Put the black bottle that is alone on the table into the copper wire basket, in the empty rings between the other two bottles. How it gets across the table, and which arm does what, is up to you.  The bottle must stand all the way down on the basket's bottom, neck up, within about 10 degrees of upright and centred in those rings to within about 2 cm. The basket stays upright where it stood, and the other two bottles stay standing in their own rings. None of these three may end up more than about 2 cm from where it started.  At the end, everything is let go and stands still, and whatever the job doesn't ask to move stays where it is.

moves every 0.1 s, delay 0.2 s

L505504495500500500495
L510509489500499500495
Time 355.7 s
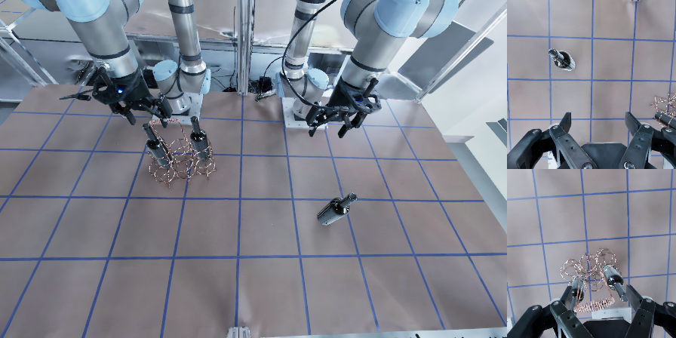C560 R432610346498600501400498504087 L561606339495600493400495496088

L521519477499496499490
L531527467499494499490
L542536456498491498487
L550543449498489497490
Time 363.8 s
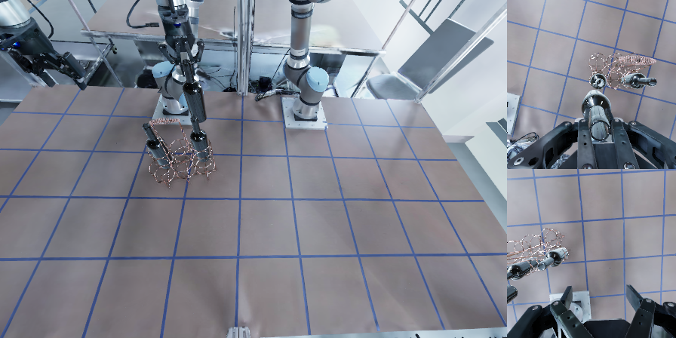C560 R368603373498600501400498504087 L448600397503599489404500473029

L455513445
L474514447
L487510462
L494507476
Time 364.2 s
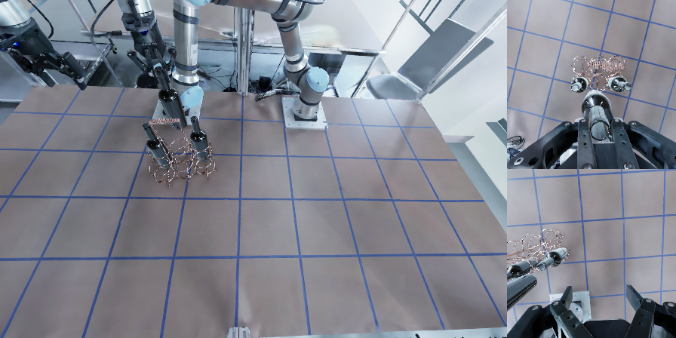C560 R368603373498600500400498504087 L432603385503599489404500473029

L498503487
L499501494
L500500497
hold
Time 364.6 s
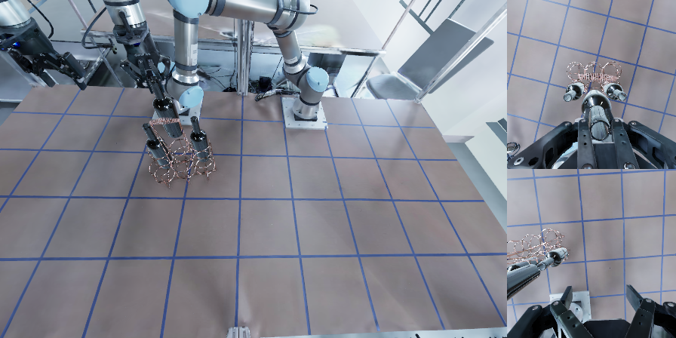C560 R368603373498600500400498504087 L431604379503599489404500473029

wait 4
L501507497
L502514493
L503525487501500500490
L504532483
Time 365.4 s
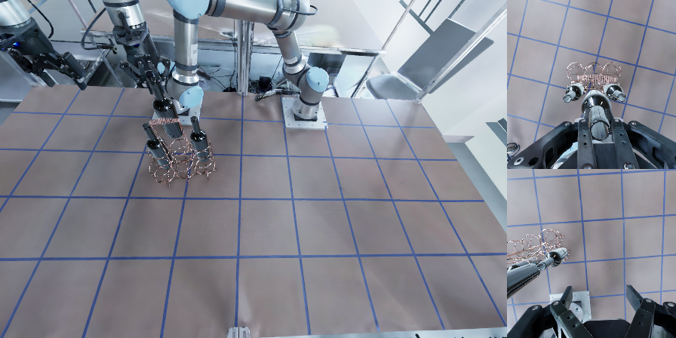C560 R368603373498600500400498504087 L431605378503599489404500473029

L505536482
L505537483
L504539486
L503541489
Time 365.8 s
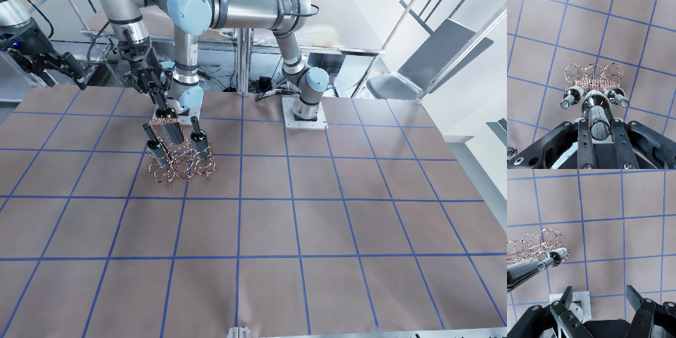C560 R368603373498600500400498504087 L432614374503599490404500473029

L502545493
L502549496
L501553498
L501556499
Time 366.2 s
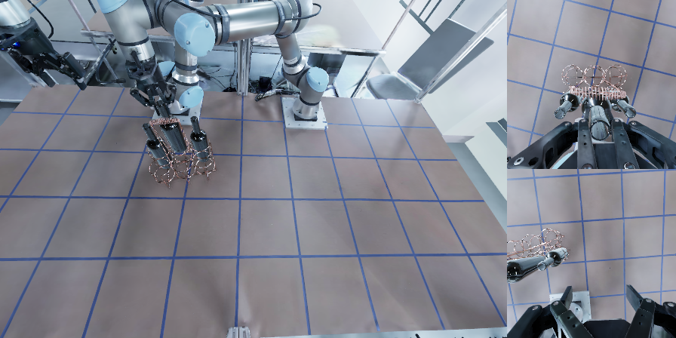C560 R368603373498600501400498504087 L432624372503599490404500473029

L501553500
L501550500
L501542500
L500535500
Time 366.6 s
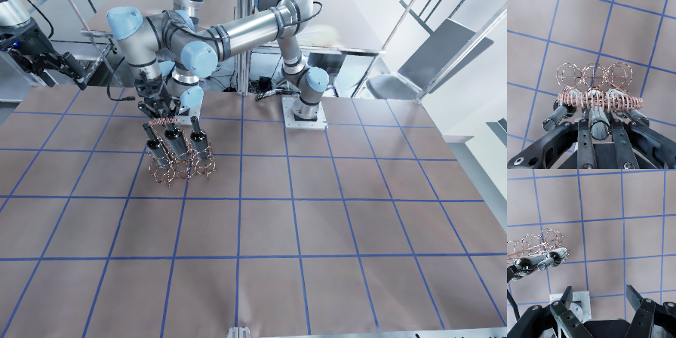C560 R368603373498600501400498504087 L432637372503599490404500473029

L500528500
L500522500
L500515501
L500509501
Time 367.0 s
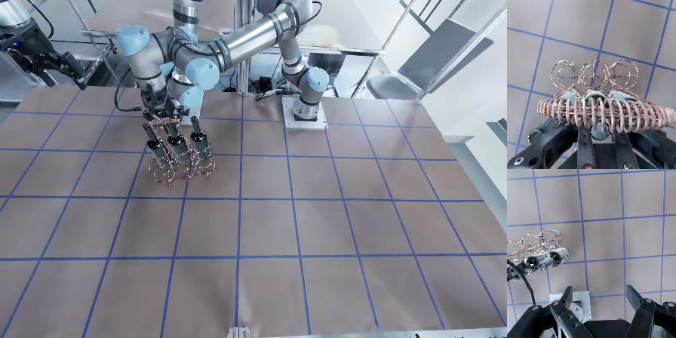C560 R368603373498600501400498504087 L432645372503599490404500473029

L500506501
L500503500
L500502500
hold
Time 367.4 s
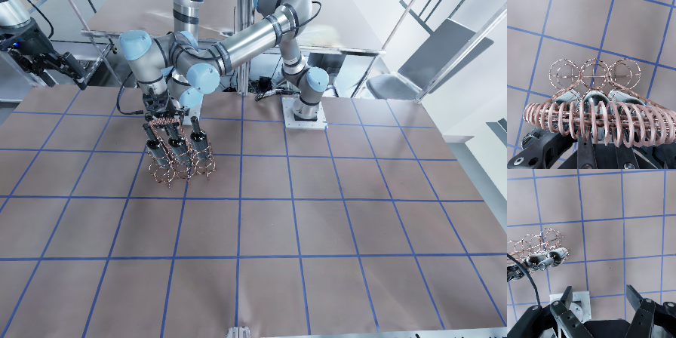C560 R368603373498600501400498504087 L432646372503599490404500473029

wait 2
L500500500501500500523
L500500501501500500523
L500499500501500500523
L500499500500500500523
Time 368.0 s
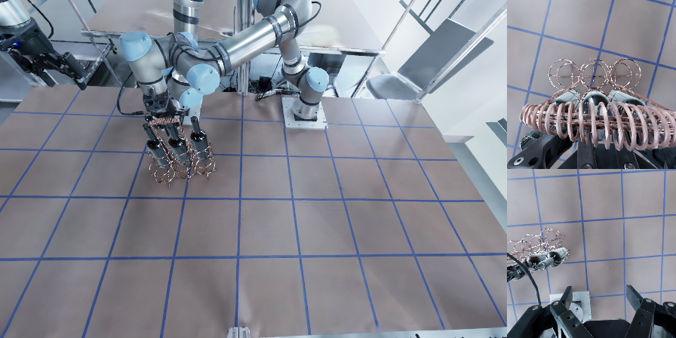C560 R368603373498600501400498504087 L432647372503599490404500473029

L500486501500500500523
L500474502500500500508
L499455504
L498439506
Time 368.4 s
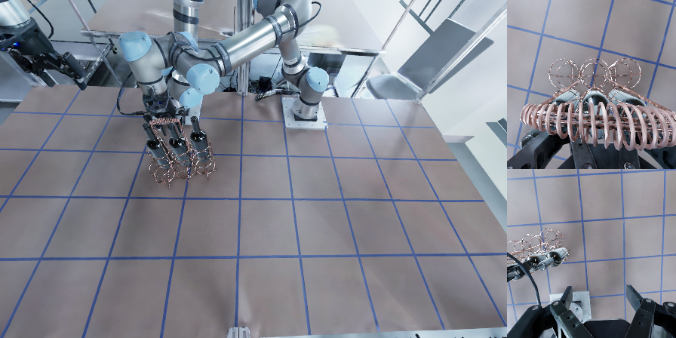C560 R368603373498600501400498504087 L432646372503600491404500473052

L498438507
L498442507
L499458506
L499473504
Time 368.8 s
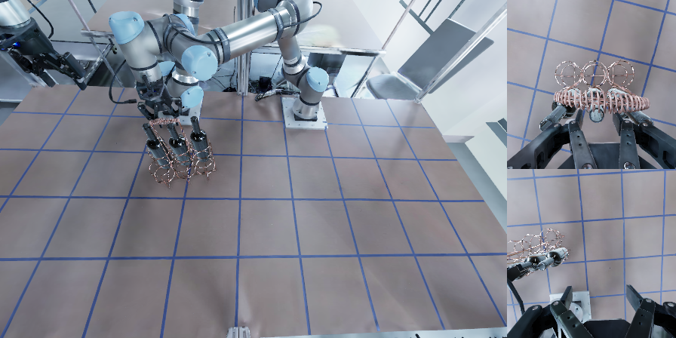C560 R368603373498600501400498504087 L432633373503600491404501473053

L500484503
L500492502
L500495502
L500497501
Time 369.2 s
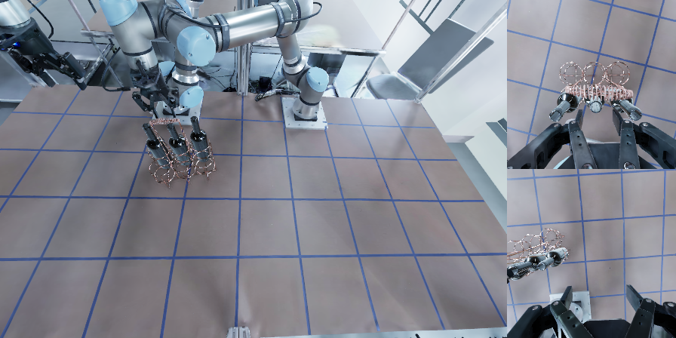C560 R368603373498600501400498504087 L432627373503600491404501473053

L499498501
hold
hold
hold
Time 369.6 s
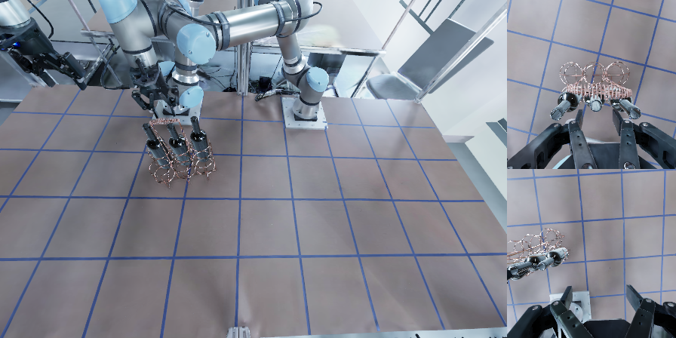C560 R368603373498600501400498504087 L432626374503600491404500473053

hold
hold
hold
hold
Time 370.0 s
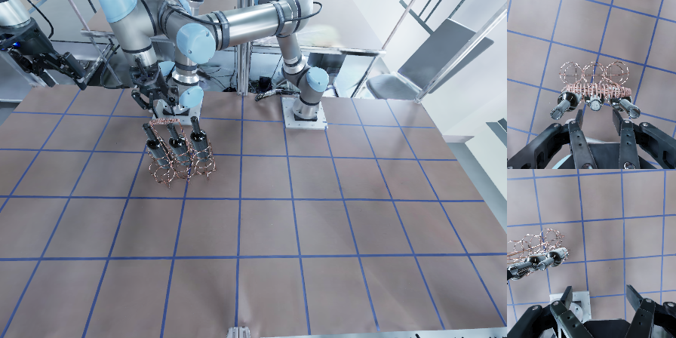C560 R368603373498600501400498504087 L431626374503599490404500473053

hold
hold
hold
hold
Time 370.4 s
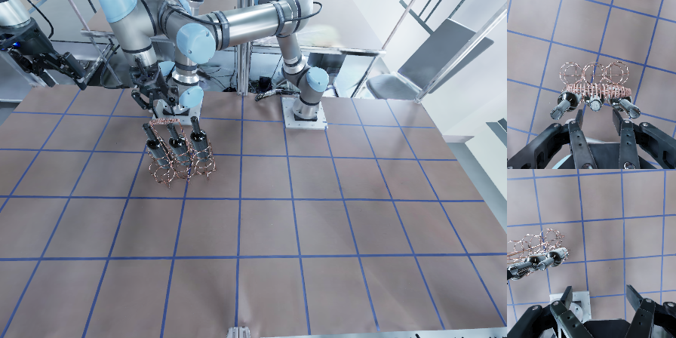C560 R368603373498600501400498504087 L431626374503599490404500473053

hold
hold
hold
hold
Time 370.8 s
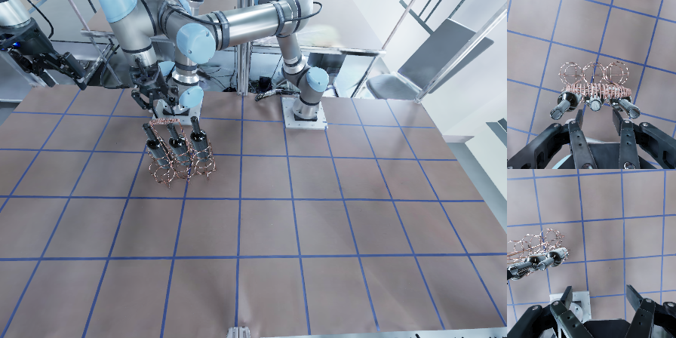C560 R368603373498600501400498504087 L431626374503599490404500473053

done
